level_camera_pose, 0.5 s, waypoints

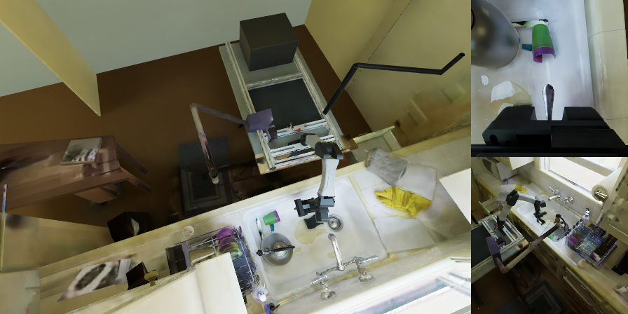R 423 1312 212, -32 95 1, -19 -8 98, 9. Camera 1313, 0 93 38, 100 0 0
R606828303468595501481492598009

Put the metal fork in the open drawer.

R637808320474594477431499573000
